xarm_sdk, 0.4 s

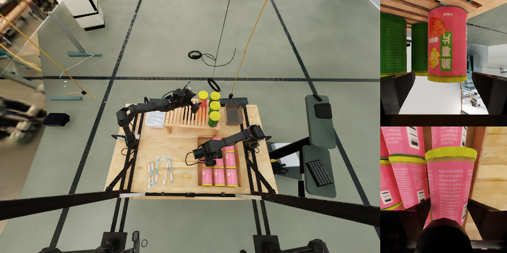R -105 -115 89, 0 0 -100, 0 100 0, 68. L 253 -44 271, 47 -81 -35, 86 51 0, 79. Camera -287 -8 1014, 40 2 -91, 1 -100 -1
right.set_servo_cartesian([-105.3, -114.9, 88.8, -179.9, -0.1, -179.9])
right.set_gripper_position(721)
left.set_servo_cartesian([252.6, -44.2, 271.4, -179.5, 69.3, 121.0])
left.set_gripper_position(838)

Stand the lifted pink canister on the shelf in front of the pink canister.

right.set_servo_cartesian([-104.8, -115.9, 114.2, -180.0, -0.2, -180.1])
right.set_gripper_position(632)
left.set_servo_cartesian([235.5, -31.2, 284.8, -179.2, 69.2, 121.5])
left.set_gripper_position(850)
